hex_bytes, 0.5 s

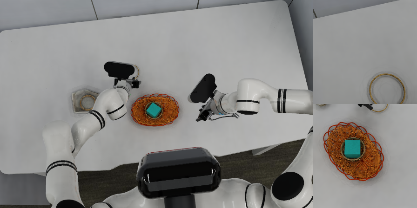R 157 1203 315, -22 96 17, 60 -1 80, 8. L -106 1311 458, 6 84 54, 99 0 -11, 29. Camera 1366, 0 96 27, 100 0 0

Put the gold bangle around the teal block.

800800800800800800E1C83A7828A780587D7FA836
